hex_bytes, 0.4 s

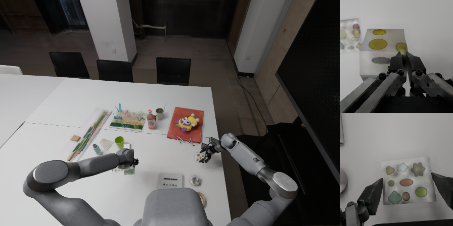R 225 1107 602, -49 87 9, 19 0 98, 77. L -254 1056 520, -4 94 34, 99 0 10, 8. Camera 1161, 0 72 69, 100 0 0

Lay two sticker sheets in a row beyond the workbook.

9017A08A38268067B8975956A638807B7810897FFF
